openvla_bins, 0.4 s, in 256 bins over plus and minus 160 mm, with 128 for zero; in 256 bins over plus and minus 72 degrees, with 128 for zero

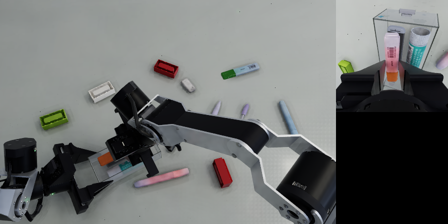R -105 89 726, -46 34 82, 46 88 -11, 22. L -155 135 721, 75 -9 65, -47 -77 43, 72. Camera 719, 0 -49 -87

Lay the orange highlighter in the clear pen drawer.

127 130 133 128 128 128 33 128 128 128 128 128 128 182
